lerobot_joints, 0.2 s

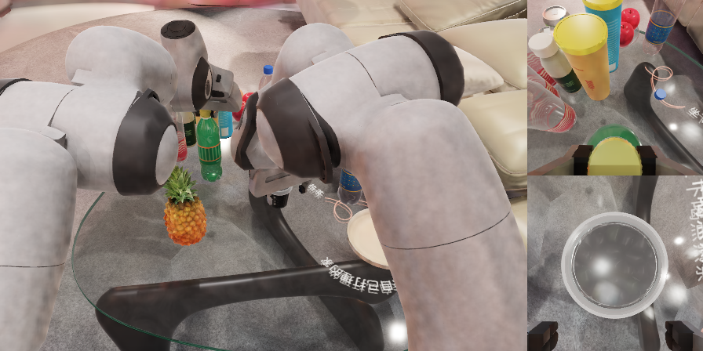R joints 29 40 -22 -107 21 141 20, 621 -159 70, -3 -1 -100, 34 -94 0, 78. L joints -22 47 10 -74 -12 145 52, 795 34 219, 40 -12 -91, -27 -96 0, 30. Camera -114 -4 743, 77 -10 -63, -12 -99 1
{"right_j1.pos": 29.2, "right_j2.pos": 39.6, "right_j3.pos": -21.7, "right_j4.pos": -106.9, "right_j5.pos": 21.4, "right_j6.pos": 140.8, "right_j7.pos": 20.0, "right_grip.pos": 100, "left_j1.pos": -22.2, "left_j2.pos": 47.0, "left_j3.pos": 9.7, "left_j4.pos": -74.4, "left_j5.pos": -11.9, "left_j6.pos": 145.2, "left_j7.pos": 52.0, "left_grip.pos": 39}

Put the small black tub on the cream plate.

{"right_j1.pos": 26.8, "right_j2.pos": 45.9, "right_j3.pos": -19.7, "right_j4.pos": -99.3, "right_j5.pos": 22.9, "right_j6.pos": 141.2, "right_j7.pos": 19.7, "right_grip.pos": 100, "left_j1.pos": -22.2, "left_j2.pos": 46.5, "left_j3.pos": 9.9, "left_j4.pos": -73.8, "left_j5.pos": -11.8, "left_j6.pos": 144.1, "left_j7.pos": 51.9, "left_grip.pos": 0}
